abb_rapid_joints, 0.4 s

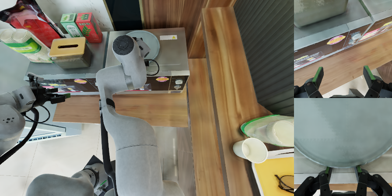R joints 35 42 7 -62 -6 123 11, 650 308 304, 27 21 -94, 55 -83 -3, 50. L joints 24 -37 32 -154 -21 144 60, 316 548 330, 63 0 -78, 16 -98 13, 86. Camera 366 -9 956, 24 25 -94, 55 -83 -8
T_ROB_R: MoveAbsJ [34.9,41.6,7.2,-61.7,-6.4,123.0,10.8], vmax, fine, tool0;
T_ROB_R: g_MoveTo 50.0;
T_ROB_L: MoveAbsJ [24.2,-36.7,32.2,-153.9,-21.2,143.6,59.6], vmax, fine, tool0;
T_ROB_L: g_MoveTo 85.6;

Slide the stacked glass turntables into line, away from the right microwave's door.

T_ROB_R: MoveAbsJ [34.6,33.4,6.6,-72.2,-7.2,126.0,11.7], vmax, fine, tool0;
T_ROB_R: g_MoveTo 50.1;
T_ROB_L: MoveAbsJ [24.2,-36.8,32.2,-154.0,-21.2,143.6,59.6], vmax, fine, tool0;
T_ROB_L: g_MoveTo 85.4;
